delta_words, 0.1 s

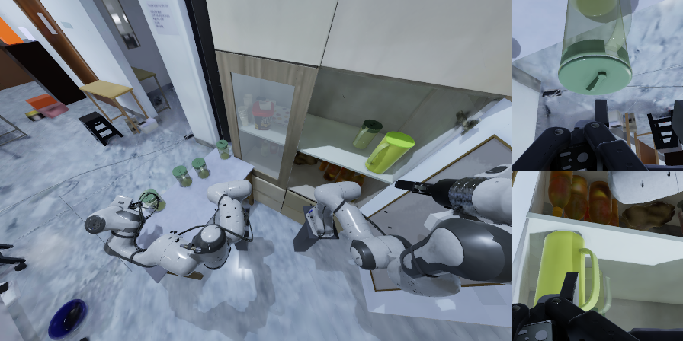R 521 443 280, 18 76 62, -96 0 28, 89. L -725 817 399, -34 74 58, -87 -3 -49, 52. Camera 1104, -1 78 63, 100 1 0

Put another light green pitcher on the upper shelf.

R right 0 tipaway 0 L left 5 down 17 away 11 tipright 1 close 1
